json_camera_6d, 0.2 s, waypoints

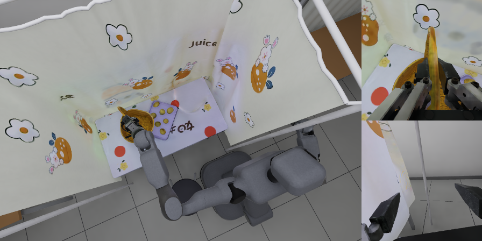R 615 -162 1301, -60 -67 44, 78 -61 14, 88. L -344 -18 1150, -54 -39 74, 71 -69 15, 15. Camera 1470, -1 -23 -97
{"right": {"position": [0.615, -0.162, 1.301], "rotation": [-0.177, -0.423, -0.889, 0.776, -0.615, 0.138], "gripper": 0.088}, "left": {"position": [-0.344, -0.018, 1.150], "rotation": [-0.455, -0.605, -0.653, 0.706, -0.692, 0.149], "gripper": 0.015}}

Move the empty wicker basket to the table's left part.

{"right": {"position": [0.615, -0.162, 1.301], "rotation": [-0.177, -0.423, -0.889, 0.776, -0.615, 0.138], "gripper": 0.088}, "left": {"position": [-0.421, -0.005, 1.144], "rotation": [-0.437, -0.619, -0.652, 0.725, -0.672, 0.152], "gripper": 0.000}}
